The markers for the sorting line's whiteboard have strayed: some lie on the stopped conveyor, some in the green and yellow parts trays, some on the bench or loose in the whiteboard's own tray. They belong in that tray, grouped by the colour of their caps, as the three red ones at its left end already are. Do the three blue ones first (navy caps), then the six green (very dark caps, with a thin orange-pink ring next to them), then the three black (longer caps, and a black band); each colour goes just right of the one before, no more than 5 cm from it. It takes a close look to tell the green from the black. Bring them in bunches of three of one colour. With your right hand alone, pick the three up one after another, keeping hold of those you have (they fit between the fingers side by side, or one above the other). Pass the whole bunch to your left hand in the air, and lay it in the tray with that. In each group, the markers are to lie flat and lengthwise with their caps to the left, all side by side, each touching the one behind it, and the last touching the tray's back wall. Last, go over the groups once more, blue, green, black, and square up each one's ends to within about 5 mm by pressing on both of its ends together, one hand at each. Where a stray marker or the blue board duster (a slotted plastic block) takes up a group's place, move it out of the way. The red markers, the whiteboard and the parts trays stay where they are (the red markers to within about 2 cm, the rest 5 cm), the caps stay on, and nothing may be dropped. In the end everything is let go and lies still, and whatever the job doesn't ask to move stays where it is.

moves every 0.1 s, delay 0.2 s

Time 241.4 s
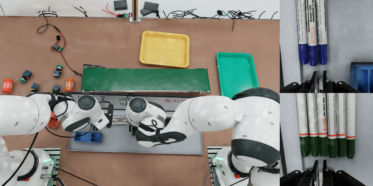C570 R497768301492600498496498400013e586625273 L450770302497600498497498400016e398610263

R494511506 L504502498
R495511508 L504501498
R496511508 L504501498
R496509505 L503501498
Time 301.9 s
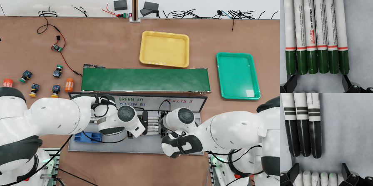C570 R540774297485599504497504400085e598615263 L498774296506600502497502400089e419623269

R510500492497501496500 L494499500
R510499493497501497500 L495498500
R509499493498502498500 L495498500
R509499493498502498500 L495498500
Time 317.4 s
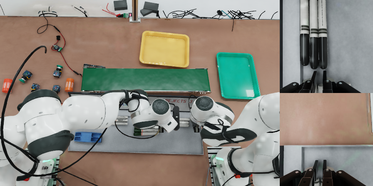C570 R590770299519598493496493400014e626606266 L541771300515599499497499400016e435643275

R493500503 L514500500502500495500
R493501503503500502500 L514501500502500495500
R494501503502501502500 L511502499502500496500
R495501502 L509503499502500497500
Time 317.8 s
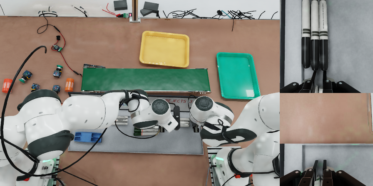C570 R589770300518598493497494400014e626606265 L543770300517598500497500400016e435643275

R497502502 L508504498
R497502502 L507504498
R497502502 L507504498
R498502501 L507504499
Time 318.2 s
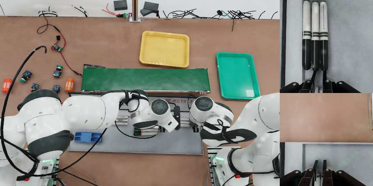C570 R589770300518598494497494400014e626606265 L544770300519598500497500400016e435643275

R500502500 L506504500
R500502500 L505503500
R500502500 L505503500
R500502500 L505503500
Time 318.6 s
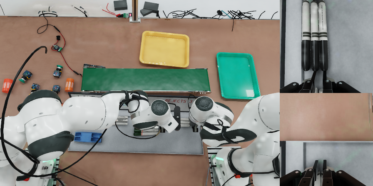C570 R588770300517598494496495400014e626606265 L544770300519598500496501400016e435643275

L505503500
L505503500
L505503499
R500501502 L505503499
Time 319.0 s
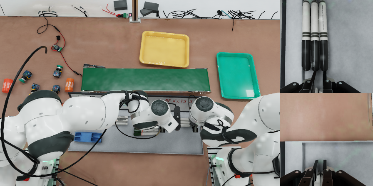C570 R588770300517598494495495400014e626606265 L544770300519598501496501400016e435643275

R500501502 L505503499
R500501502 L505503499
R499501503 L502503500500499500500
R499501503 L499503500500499501500
R499501504501499500500 L498503501
R498501504 L497503501499499502500
R498501504 L497503501
R498500503 L497503501
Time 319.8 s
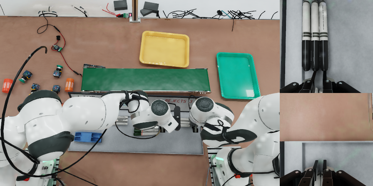C570 R588770300516598495496495400014e626606266 L544770300519598501496501400016e435643275

R499500503 L496503501
R500500503 L496503501
R502500503 L495503501
R504500502499500499500 L494503501499499503500
R506500501 L493503501499499503500
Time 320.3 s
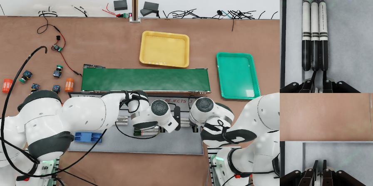C570 R588771300516599495496496400014e626607266 L544770300519598501496501400016e435643275

R509500501498500498500 L492503501499499504500
R509500500498500497500 L493502501499499503500
R509500500498500497500 L494501501499499503500
R509500500498500497500 L495500502
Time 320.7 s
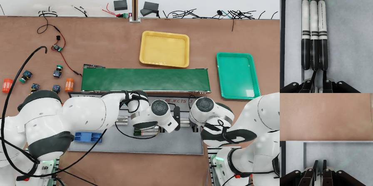C570 R588771300516599495496496400014e626607266 L544770300518598500496501400016e435643275

R509500500498500497500 L495499502
R509500500498500497500 L496499502
R509500500498500497500 L497498502
R508500500 L499497503
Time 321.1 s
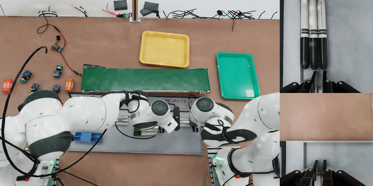C570 R588771300516599495496496400014e626607266 L543771300517599500496501400016e435643275

R505499501 L500497503
R503499501 L501497502
R502499501 L502497500
L501498498
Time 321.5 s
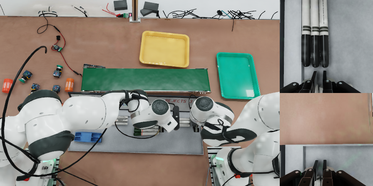C570 R590771300519598494495495400014e626607266 L542771301516599500497500400016e435643275

L501499498
hold
hold
hold
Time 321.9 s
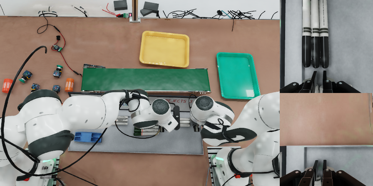C570 R591771301519598494496494400014e626607266 L542770300516599500497500400016e435643275

hold
R499496499 L499496500
R499491499 L500492500
R499484499 L499485500
R498477499 L499479500
R497468499 L499472500500501501500
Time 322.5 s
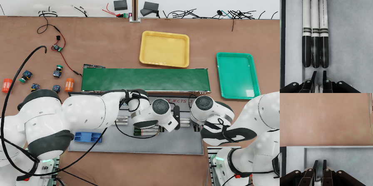C570 R591770301520598493496494400014e627606266 L543770300516599500497500400016e434642275

R496462498500501503500 L498469499
R495447496501502503500 L498456499
R495434495501501503500e581504447 L499444499
R494423495502501504500e585510439 L486435502
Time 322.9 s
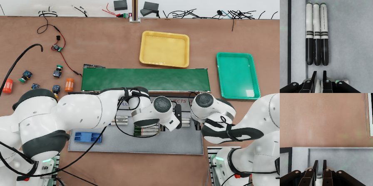C570 R592764302522597492497493400014e634606262 L543762301515599500497500400016e432639275

R495418496502502505500 L473430505
R501419506502500507500 L452437509499500499540
R507422516501498508500 L434446511498501498540
R515439533501496510540e543519460 L422454510498501498540
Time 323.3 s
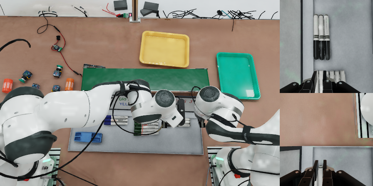C570 R592745303523597493497494400014e653607250 L541743303515599501497502400017e425630273

R521454546501495511540e525513471 L416458510498501498540
R526468555501494512540 L416457508498501497540
R529475560501493511540 L418456507498501497532
R528476563503492510540 L431459504499501497519
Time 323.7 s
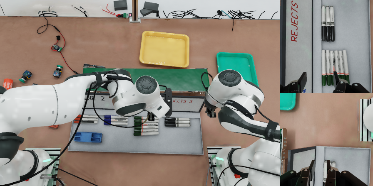C570 R596727314515599496502495400034e666612240 L522728309516599501498501400063e409617268

R526476565504492510535 L444462502499501497505
R520477559504493508522 L462472497499501497500
R517478553503494506510e490494513 L475481495498501497500
R508486536503496503500e487493512 L487491495498501497500
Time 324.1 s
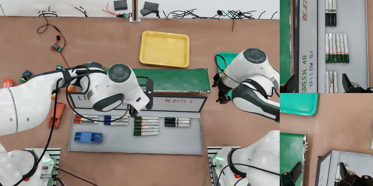C570 R606719331504600497510497401083e668612239 L503716313516599501498501400089e394608259

R501494522 L493497495498502497500
R494501511 L497500496497502497500
R491503506 L498500496497501497500
R491502505 L499499497497501497500
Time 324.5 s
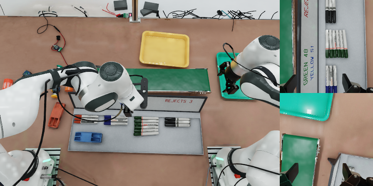C570 R612714341501600500514500401088e667612240 L499712312516599502498502400089e390607255

R492501504 L499499497498501497500
R493500502 L499499498498501497500
R496499501 L499498499
R498499500 L500498499
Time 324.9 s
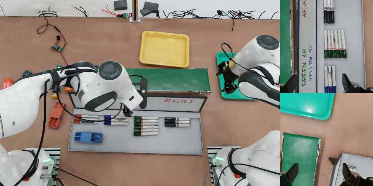C570 R610715342500600500514500401088e666611241 L499713312517599499497500400089e390607255

hold
L502499499
L502500499
L502501499
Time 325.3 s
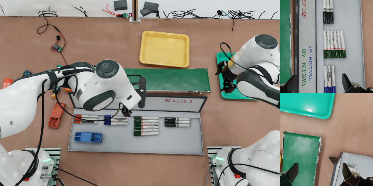C570 R609715343500600500514500401088e665611242 L498712312519598499497499400089e389606254

L502501499
L501501499
hold
hold
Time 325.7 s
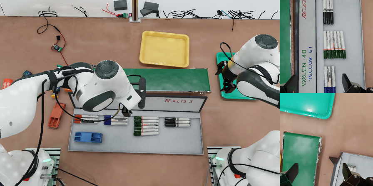C570 R609715343500600500514500401088e665611242 L498712311519598499497500400089e389606254

hold
hold
hold
hold
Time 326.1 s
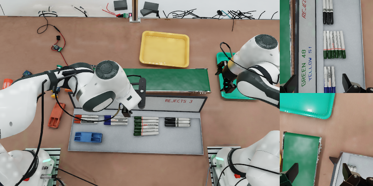C570 R609715343500600500514500401088e665611242 L498712311519598499497500400089e389606254

hold
hold
hold
hold
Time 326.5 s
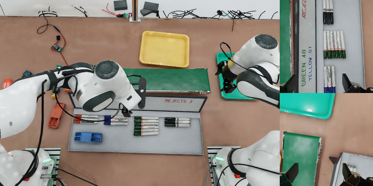C570 R609715343500600500514500401088e665611242 L498712311519598499497500400089e389606254

hold
hold
hold
hold
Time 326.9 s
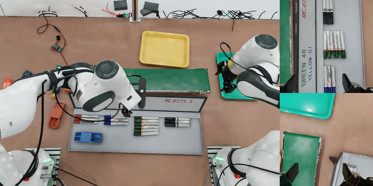C570 R609715343500600500514500401088e665611242 L498712311519598499497500400089e389606254

done
